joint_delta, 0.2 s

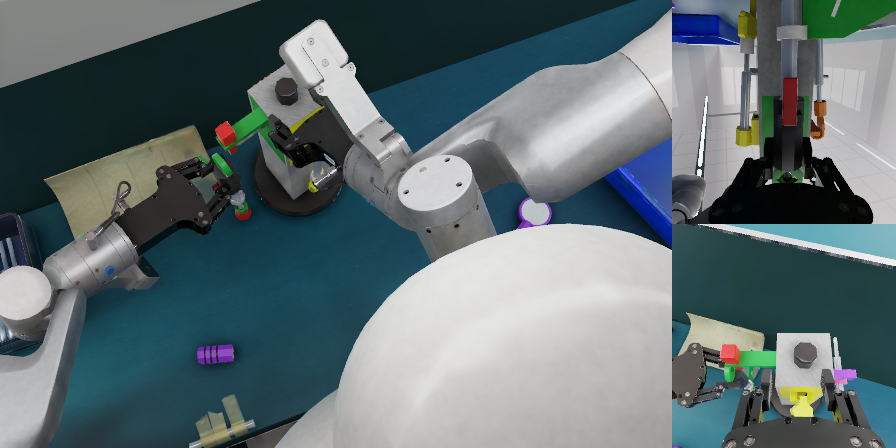R joints 115 28 -109 -132 140 -9 -71, 399 -1 304, 76 23 -60, 29 -96 0, 45. L joints -12 57 30 -102 135 -4 44, 408 100 187, 32 -92 -23, 95 33 -1, 24. Camera 86 84 1034, 25 -10 -96, -37 -93 0

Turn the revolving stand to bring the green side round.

R500500500500500500500501 L470491533515500503497476
